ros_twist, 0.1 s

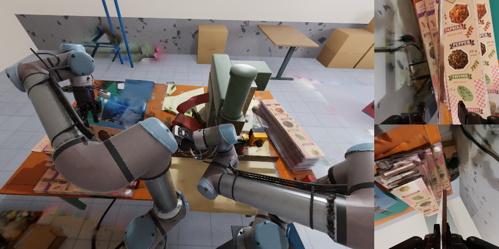R 290 198 361, 5 90 -42, -92 21 34, 8. L 386 521 398, -37 0 -93, 90 -24 -36, 51. Camera -87 72 920, 68 1 -73, 4 -100 2

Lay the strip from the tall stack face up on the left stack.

right_twist: {linear: {x: 0.000, y: 0.000, z: 0.000}, angular: {x: 0.00, y: 0.00, z: 0.00}}
right_gripper: {position: 0.000}
left_twist: {linear: {x: -0.008, y: -0.003, z: -0.020}, angular: {x: 0.02, y: 0.01, z: 0.06}}
left_gripper: {position: 0.040}
